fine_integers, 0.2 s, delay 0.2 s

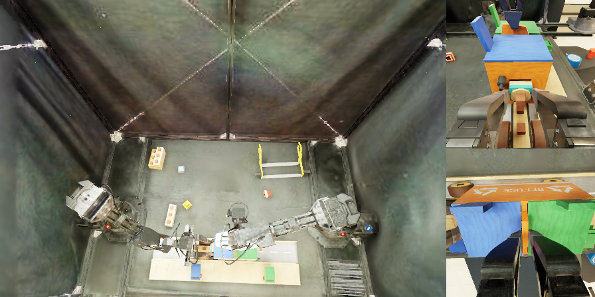R -114 -38 180, 3 1 -100, 0 -100 -1, 7. L -123 65 115, -5 -94 -34, -100 5 1, 30. Camera -224 7 1240, 44 1 -90, 3 -100 0
-11434,-3840,17977,-31342,24,-517,675,-12338,6485,11475,14254,-14763,9846,3036

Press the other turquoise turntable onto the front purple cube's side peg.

-10515,-2388,18874,-30734,415,-475,0,-12108,5763,11845,15445,-14491,10408,0
